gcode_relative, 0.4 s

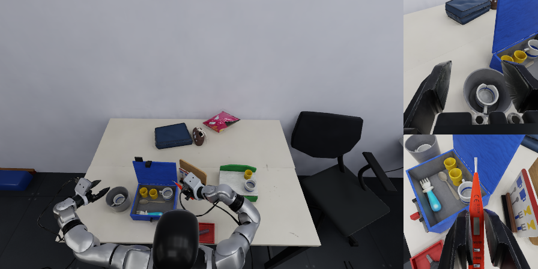R 290 13 166, 41 69 -59, 84 -54 -5, 17. L 305 373 181, 78 -50 -37, -54 -84 0, 57. Camera -116 -47 1008, 66 -2 -75, -1 -100 1

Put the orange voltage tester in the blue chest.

T1 G91 G1 X-16.0 Y84.3 Z-19.4 A-10.2 B-4.0 C20.1 S1.8
T2 G91 G1 X0.0 Y0.0 Z0.0 A0.0 B0.0 C0.0 S56.5
